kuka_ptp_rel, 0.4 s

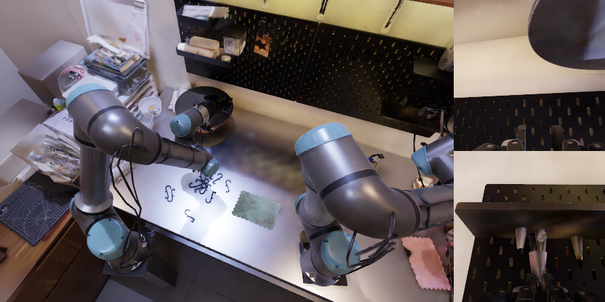R joints 18 -104 123 -156 -46 -33, 454 -721 407, 82 -28 -49, 32 95 0, 11. L joints 47 -63 120 -219 -80 -3, 621 21 244, 80 -52 -30, 54 84 0, 31. Camera -192 -24 1038, 56 3 -83, 6 -100 0

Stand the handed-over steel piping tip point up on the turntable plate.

R: GRIP(0.2)
L: PTP_REL {A1 -5.39, A2 -3.70, A3 -7.51, A4 11.21, A5 -6.74, A6 2.06}
L: GRIP(30.2)
